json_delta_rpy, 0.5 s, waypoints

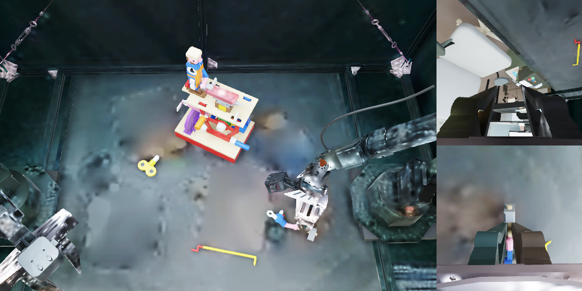R -68 -239 32, -47 13 -87, -78 41 48, 5. L -208 236 242, -46 -47 -75, 77 -63 -8, 34. Camera -313 -21 961, 45 -1 -89, -1 -100 1

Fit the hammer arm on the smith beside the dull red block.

{"right": {"position": {"x": -1.4, "y": 32.5, "z": 57.9}, "rotation": {"roll": -5.5, "pitch": 2.3, "yaw": -1.7}, "grip": 0.00}, "left": {"position": {"x": -44.2, "y": -41.7, "z": 21.0}, "rotation": {"roll": 0.7, "pitch": 14.3, "yaw": 6.4}, "grip": 0.61}}
